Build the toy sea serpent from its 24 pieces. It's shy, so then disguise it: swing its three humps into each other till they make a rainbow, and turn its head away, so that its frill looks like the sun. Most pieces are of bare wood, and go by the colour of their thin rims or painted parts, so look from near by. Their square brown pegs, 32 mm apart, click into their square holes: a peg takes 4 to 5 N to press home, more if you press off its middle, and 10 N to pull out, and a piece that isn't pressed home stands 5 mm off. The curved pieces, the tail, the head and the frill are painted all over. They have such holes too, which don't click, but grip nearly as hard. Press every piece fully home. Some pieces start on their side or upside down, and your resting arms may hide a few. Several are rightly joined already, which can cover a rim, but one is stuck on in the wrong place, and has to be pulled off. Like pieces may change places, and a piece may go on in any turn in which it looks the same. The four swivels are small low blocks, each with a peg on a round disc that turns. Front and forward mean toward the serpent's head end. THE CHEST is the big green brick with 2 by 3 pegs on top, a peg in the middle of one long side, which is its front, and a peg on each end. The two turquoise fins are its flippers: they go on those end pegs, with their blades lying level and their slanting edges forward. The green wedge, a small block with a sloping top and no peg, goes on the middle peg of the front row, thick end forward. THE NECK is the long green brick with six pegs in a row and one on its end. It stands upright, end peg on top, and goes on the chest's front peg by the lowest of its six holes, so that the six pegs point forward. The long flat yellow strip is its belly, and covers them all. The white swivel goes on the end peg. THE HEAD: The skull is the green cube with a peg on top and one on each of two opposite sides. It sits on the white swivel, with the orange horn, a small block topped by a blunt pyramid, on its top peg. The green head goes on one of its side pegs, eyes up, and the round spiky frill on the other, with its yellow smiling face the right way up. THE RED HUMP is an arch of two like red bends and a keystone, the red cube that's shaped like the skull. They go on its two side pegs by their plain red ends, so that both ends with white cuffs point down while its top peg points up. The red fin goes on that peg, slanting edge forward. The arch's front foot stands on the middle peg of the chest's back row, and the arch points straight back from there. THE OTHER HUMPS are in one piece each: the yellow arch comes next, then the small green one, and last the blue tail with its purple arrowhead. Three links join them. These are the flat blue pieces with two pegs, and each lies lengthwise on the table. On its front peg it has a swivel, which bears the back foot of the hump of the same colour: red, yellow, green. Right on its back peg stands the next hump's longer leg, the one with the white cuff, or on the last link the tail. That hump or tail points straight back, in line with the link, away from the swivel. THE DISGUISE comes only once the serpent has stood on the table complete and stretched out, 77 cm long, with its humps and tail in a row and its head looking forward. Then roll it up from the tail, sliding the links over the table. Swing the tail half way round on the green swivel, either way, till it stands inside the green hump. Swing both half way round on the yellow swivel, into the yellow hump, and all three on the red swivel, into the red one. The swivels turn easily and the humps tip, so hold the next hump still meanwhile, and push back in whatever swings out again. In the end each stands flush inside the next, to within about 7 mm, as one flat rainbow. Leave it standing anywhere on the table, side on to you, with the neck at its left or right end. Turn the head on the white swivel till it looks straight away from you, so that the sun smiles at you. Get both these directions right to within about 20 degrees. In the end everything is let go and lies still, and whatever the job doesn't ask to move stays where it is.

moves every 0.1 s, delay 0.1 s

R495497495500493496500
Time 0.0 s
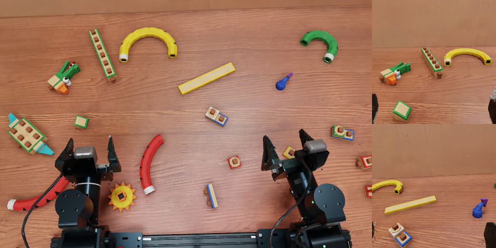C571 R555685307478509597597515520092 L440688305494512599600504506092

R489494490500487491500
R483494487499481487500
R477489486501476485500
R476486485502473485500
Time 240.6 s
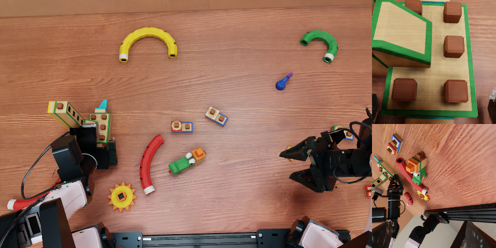C571 R556689288429569512544557431062 L432728314503572570600495501091

L509450490506512508500
L519466503502519509500
L524476517502523510500
L531491517498525510500
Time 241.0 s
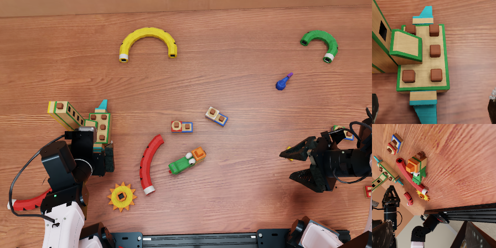C571 R556689288429569512544557431062 L436715310507569572600499491091

L533498513495525510500
L532496514496525510466
L530494516498525510466
L531494515498525510484
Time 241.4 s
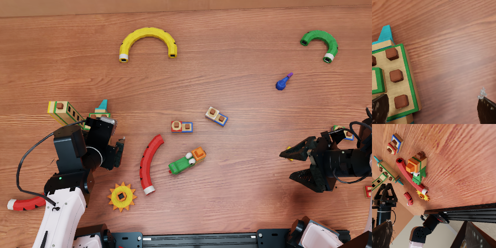C571 R556689288429569512544557431062 L447713315520573565594505466066

L532495514498525510500
L532495515498525510500
L532496515498526510500
L532496515498526510500
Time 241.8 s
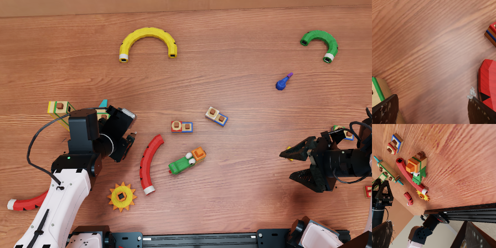C571 R556689288429569512544557431062 L457711319530577557582510443058

L532496514498526510500
L532497514499526510500
L533497514499526510500
L533498514499527509500
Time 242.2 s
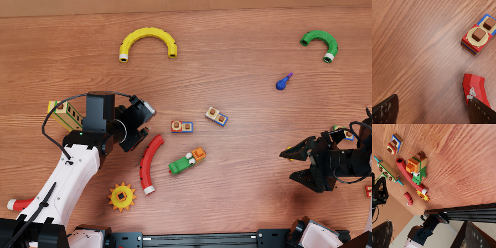C571 R556689288429569512544557431062 L467709323536582545564513424058

L533497514499527509500
L532498514499527509500
L533498514499527509500
L533499514499527508500
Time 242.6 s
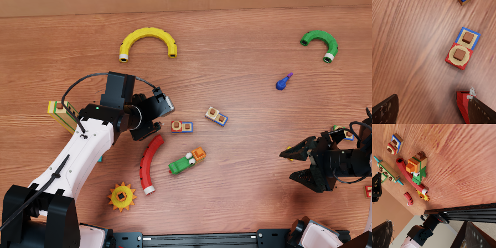C571 R556689288429569512544557431062 L479707327540587530539514409058

L533500514499527508500
L533500513499528508500
L533500513499528508500
L533501513499528508500
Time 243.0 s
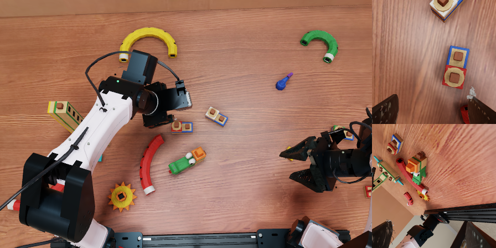C571 R556689288429569512544557431062 L488705331539590518517513402058

L533502513500528507500
L533503513500528507500
L532504512499528508500
L532504513499528508500
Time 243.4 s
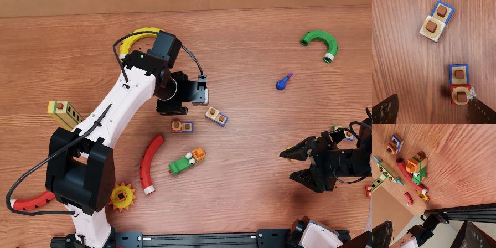C571 R556689288429569512544557431062 L498703334536593505491509401058

L531506513499528508500
L530507513500528508500
L529509513500528508500
L520520507499522507500
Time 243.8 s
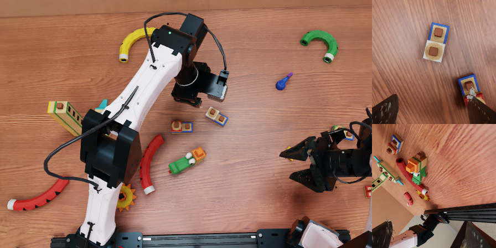C571 R556689288429569512544557431062 L508701338530595493465504406058

L512531503500515505500
L503535497498510506500
L500533494497507506500
L499534493495506506500
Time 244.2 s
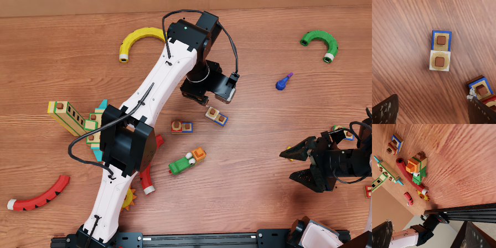C571 R556689288429569512544557431062 L513704340527596490454504412058

L499535492495505506500
L499533492495505505500
L499528493496504505500
L500520495497504504500
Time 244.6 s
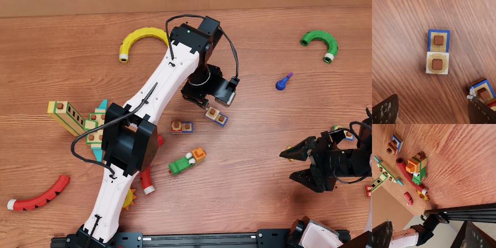C571 R556689288429569512544557431062 L513708339525596488452502412058

L501513497499504503500
L501513497499504503500
L500514497499504503500
L500514498499504503500
L500514497499504503500
L500514497499503503500
L500514497498503503500
L500514496498503503500
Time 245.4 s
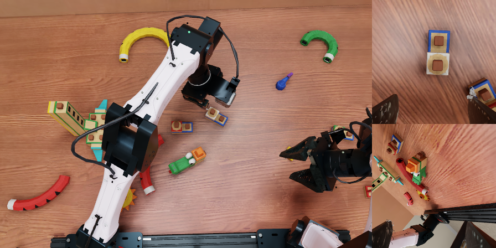C571 R556689288429569512544557431062 L513708339525596489452502413058

L500514496498503503500
L499514496498503503500
L499514496498503503500
L499514496498503503500
L499514496498503503500
L499514496498503504500
L502521495498503503500
L504526494498503503500
L505532492498502502500
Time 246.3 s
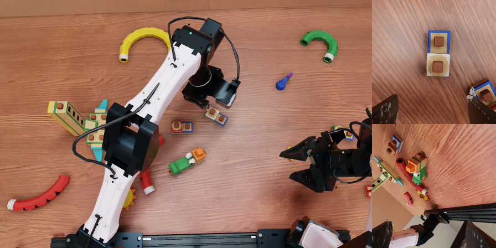C571 R556689288429569512544557431062 L514711339524596489450502413058

L505534492498502502500
L503534491497501503500
L503529493497500503500
L501526494497500503500
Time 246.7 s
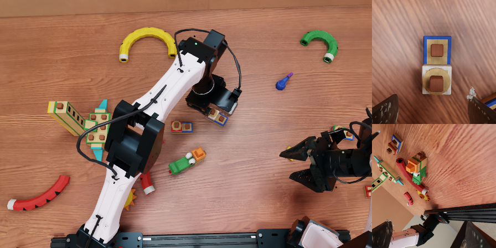C571 R556689288429569512544557431062 L516719338524596488448502414058

L500526494496500503500
L499525494496499503500
L500522494497499503500
L500519494497499503500
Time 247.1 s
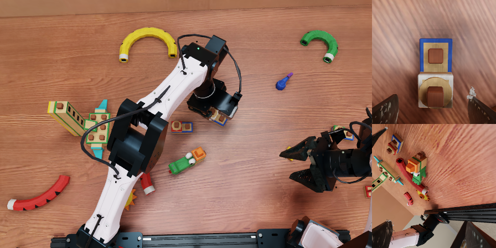C571 R556689288429569512544557431062 L516724337523596487448501415058

L500517495497499502500
L500516496498499502500
L500512497
L500507497499499502500
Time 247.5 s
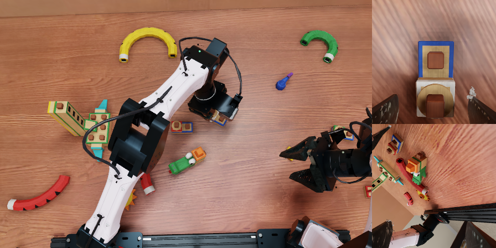C571 R556689288429569512544557431062 L517726337523596487448501414058

L500505498
L500506497
L500506498
L500506498
L500506498
L500505498
L499506498
L499505498
L499505498
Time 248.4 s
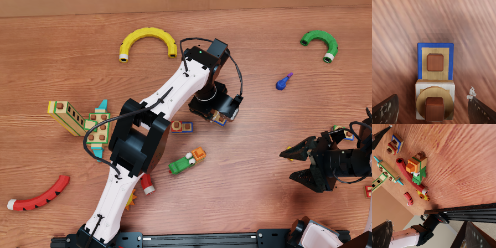C571 R556689288429569512544557431062 L517726336522597487449501414058

L499505498
L499505498
L499505498
L499505498
L499505498
L500504499
L500503500
L500503500
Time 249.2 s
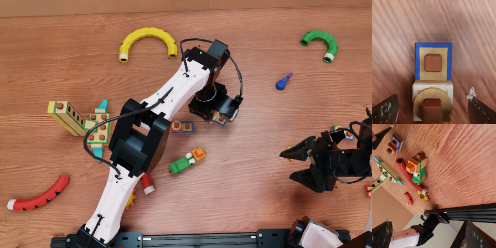C571 R556689288429569512544557431062 L517727336522597487449500414058

L500503500
L500502500
L500502500
hold
L500502500
L500502500
L500502500
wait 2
L500500500500500500460
L500499501500500499460
L500499501500500499464
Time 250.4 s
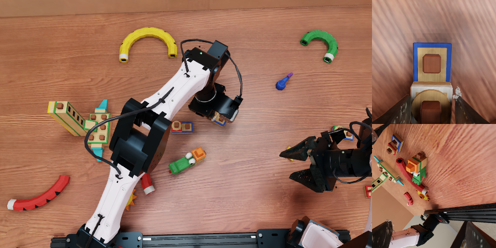C571 R556689288429569512544557431062 L517728336521597487449499414034

L500499500500500499471
L500499500500500499471
L500499500500500500471
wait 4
R498499504499500503500 L502485503502500498490
R497498509499501506500 L504470505504500497490
R497498509499501507500 L504469507504500497490
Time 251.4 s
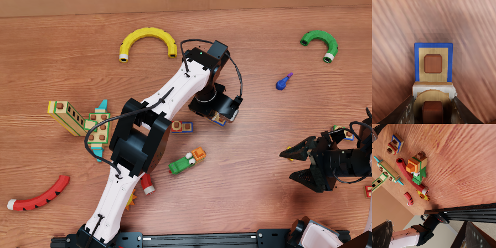C571 R556689288429569512543557431062 L517727336521597486449499414030

R495497511498502508500 L507456511507500495490
R494495513499502509500 L509446513509500494490
R495496512499502508500 L508450511508500494490
R492495516498503512500 L505453499508500488490
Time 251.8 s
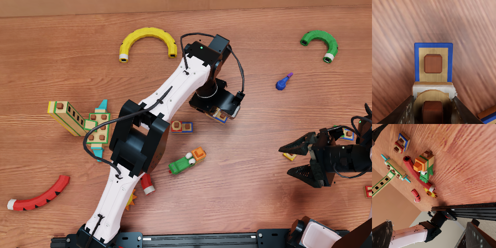C571 R555688291424564512538559429062 L518721337522597488449501414030

R489493522496504517500 L501456485506499484490
R486493526495505521500 L501455476505499478490
R484492527495506523500 L505455477506498474490
R475498522493506523500 L505459478505497472490
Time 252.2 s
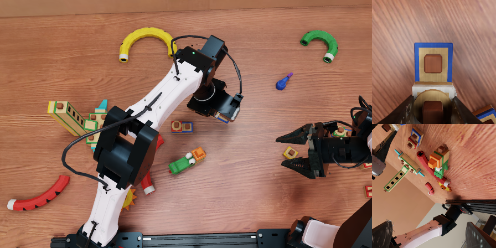C571 R552688298414550513524561425062 L519713332538592495450516415030

R467504517490506524500 L503463477503497472490
R461506509491505518500 L503464476503498472490
R458507501490505513500 L504463475503498472490
R471499499490504509500 L504462474503498471490
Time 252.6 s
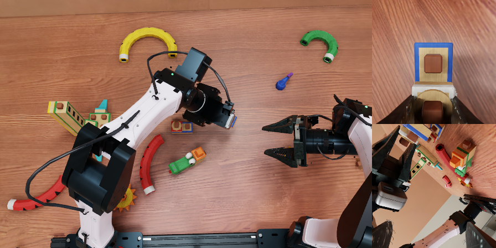C571 R541692305409538516516567428062 L520707326561579503459534415030

R484493497487504508500 L503462474503498471490
R494498497488503506500 L502464474502498472490
R496501497493502504500 L501466473501499473490
R497502496495501503500 L501467473500499473490
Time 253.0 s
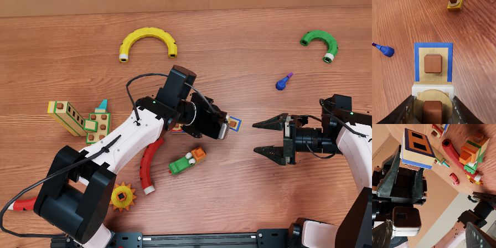C571 R538689305408535516510562422062 L522701321579561510472550418030

R497502496496500503500 L500468473500499473490
R497502495496500502500 L499469473499499474490
R497502495497500502500 L498471472498499475490
R497502496497500502500 L499479472496499476490
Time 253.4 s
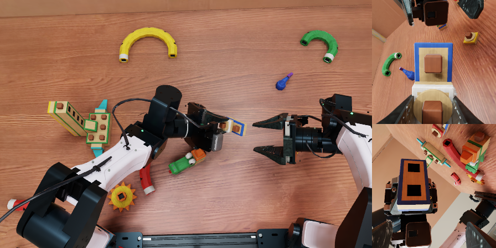C571 R538689306408535517509561422062 L523693315593534516490563423030

R497502495497499502500 L500487473494499478490
R497502495497499502500 L499500477492500485490
R497502496 L498513484489501493490
R497502496 L497515491491500497490
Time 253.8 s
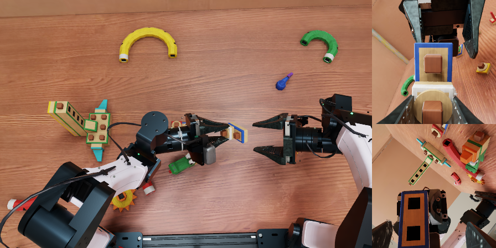C571 R538689306408535517509561421062 L523690308598511518507564423030

R497502496 L498509493496500497490
R497502496 L499506493498500497490
R497502496 L499508494
R497503496 L499507495
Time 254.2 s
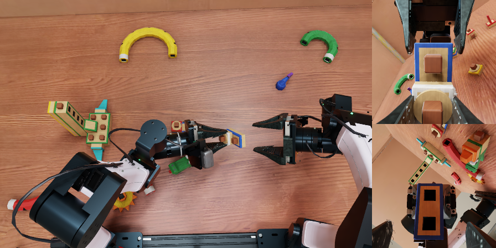C571 R538689305408535516509561421062 L523693306598508517508562422030

R498503497 L499502497500500499490
R499503497 L499497499
R499504497 L499496499
R499503498 L499496499
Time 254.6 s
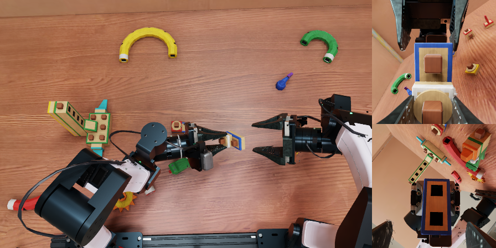C571 R538689305407534516509561421062 L523694306598508517508561421030

R499503498 L499496499
R499503498 L499496499
R499504498 L499496500
R499504498 L499496499
R499503498 L499496499
R499503498 L499496499
R499503498 L499496500
R500503498 L499495500
R500503498 L499495500
R500503498 L499496500
R500503498 L499495500
R492510499498499501500 L500498500
R486516501497499502500 L500500500500500500490
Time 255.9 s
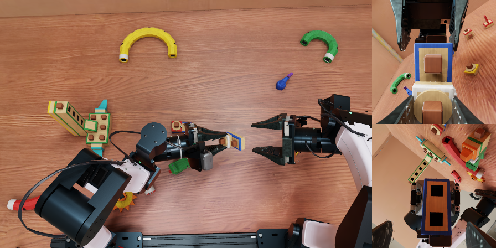C571 R537690305407534515509562422062 L523694305598508517509561421030

R486516500494499503500
R486510498491501503500
R486506499494502502500
R486503498494502501500
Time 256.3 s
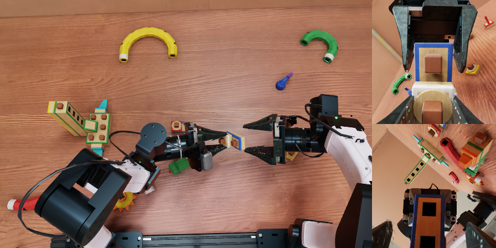C571 R533694306406533514511563423062 L523694305598508517509561421030

R491499496493502501500
R493499498494502501500
R493500499497502500500
R492501499497502500500
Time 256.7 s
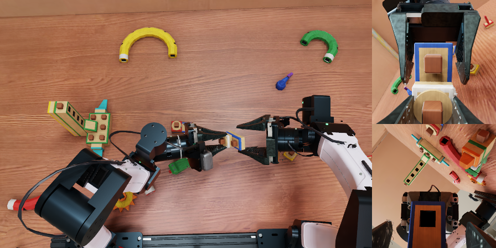C571 R529695306406532513510561421062 L523694305598508517509561421030

R495500498496502499500
R496501499496502499500
R497501500498502499500
R498501501
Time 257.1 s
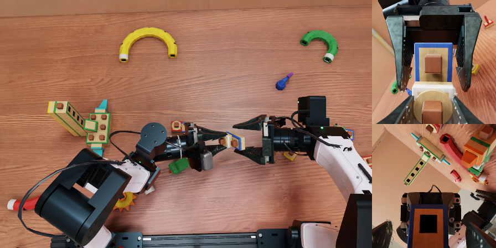C571 R527695307406531513509560421062 L523694305598508517508561421030

R500500501498502498500
hold
hold
hold
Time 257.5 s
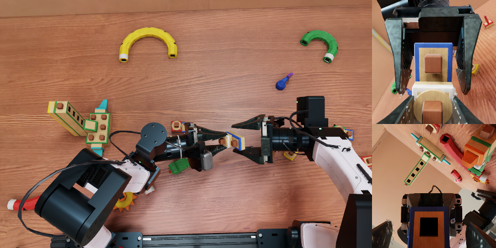C571 R527695307406531512509559420062 L523694305598508517508561421030

hold
hold
hold
hold
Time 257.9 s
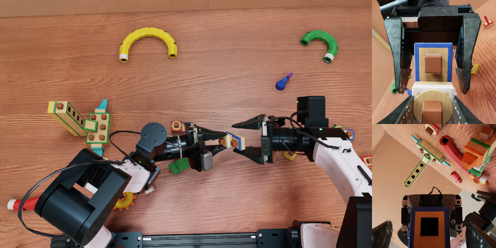C571 R527695307406532513509559420062 L523694305598508517508561421030

hold
R500500500501500500460
R499500500501500500460
R499500500501500500460
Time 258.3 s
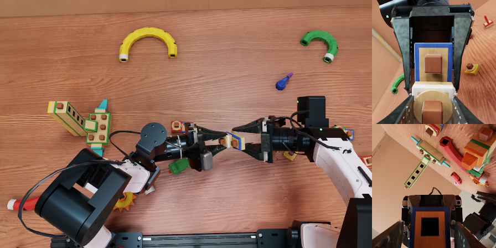C571 R527695307407533514509558419031 L523694306598508517509560421030

R499500500501500501470
R499500500501500501471
R500500499500500501471
hold
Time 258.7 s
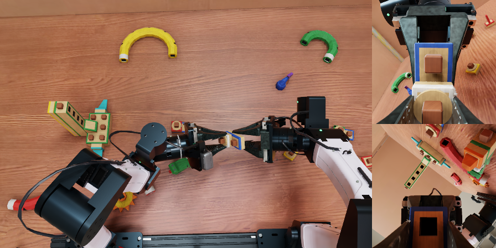C571 R527696307407533514509559420031 L523694306598508518509560421030

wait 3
R505505504500502497490 L499495499501501499490
R510511508499505494490 L497491499503500498490
R516517512499507491490 L494487498504501498490
R520523515498509488490 L492484496504501497490
R520522514498509488490 L493484495504501497490
R521523515500507487490 L493485496503503498490
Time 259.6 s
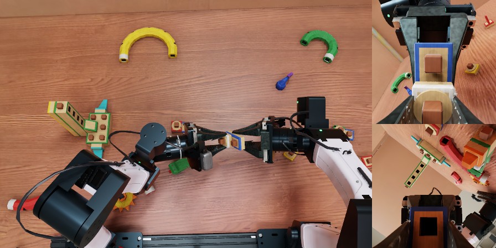C571 R527695307406532514508558419031 L523694305598508517509560421030

R522524515501504485490 L493486495502506500490
R522523517501505487490 L493485497504505496490
R521520520502505490490 L493482500509503492490
R521522520501510490490 L493485500510501492490
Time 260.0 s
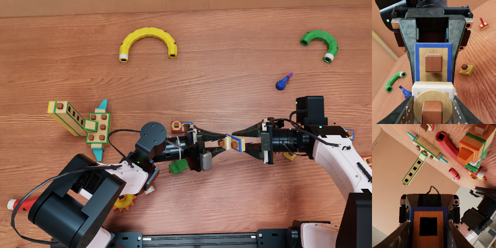C571 R527695306406531510510558419031 L522694304598509516507558419030

R522525519497514490490 L493488499508498494490
R523526517495517487490 L494488498506497498490
R525527516494518483490 L495490497503497500490
R525526517496515480490 L495488498502500502490
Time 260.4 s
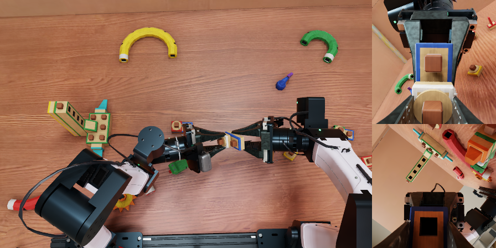C571 R529697309408534518506559419030 L521694305598507520512561421030

R516518510498507483490 L498487500502502503490
R508510504501499491490 L499490501503505501490
R505502507505494496490 L500485504506506497490
R503497510506494501490 L500485507507504494490
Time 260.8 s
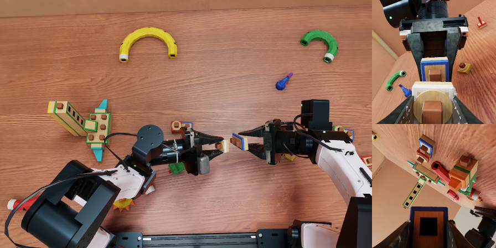C571 R532702308413545518510552415030 L521693302598511514505558419030

R502496512506496505490 L500488508507502492490
R500491508506498506490 L500497509503499496490
R497486506505498506490 L499504509498496501490
R497485504505499505490 L499503510498494502490
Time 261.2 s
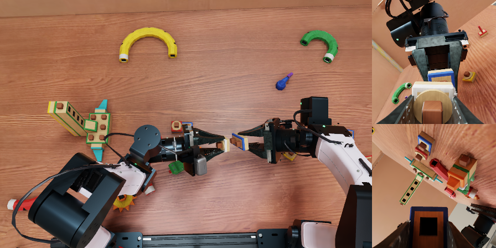C571 R532702308411543516511554417030 L521691302599505511506563422030

R498487504505499504490 L499499510500494501490
R498487503504499504490 L499497510501494500490
R497488501503498505490 L499498509501495500490
R496487500503497506490 L499499509501495500490
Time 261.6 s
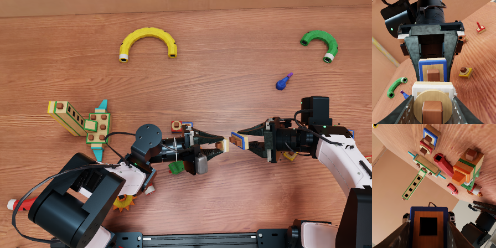C571 R531700308410540516510556418030 L521693302599507513506560420030

R495486499503497506490 L499501508500495501490
R495487500503497505490 L499502508500495501490
R496489501504497504490 L499500507501496500490
R497491502503498503490 L499499507501496500490
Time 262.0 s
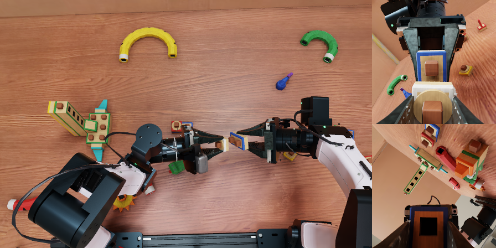C571 R530698307408536515509556418030 L521694303599508514506559420030

R498492503503498502490 L499499506501497500490
R499493503503498502490 L499499506501497500490
R499493504504498502490 L499499506501497500490
R499493505505499502490 L499499506501497500490
